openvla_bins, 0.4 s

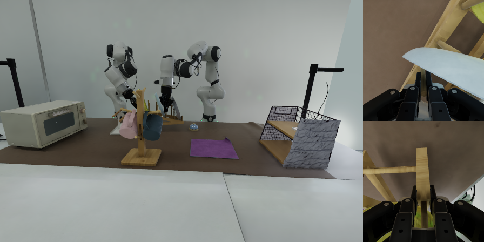R -293 -80 1290, 52 77 36, -18 -32 93, 19. L -106 -75 1221, -6 95 31, -65 -27 71, 9. Camera 425, 2 -96 -28

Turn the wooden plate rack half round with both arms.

127 144 133 128 128 129 1 127 145 132 128 128 128 0
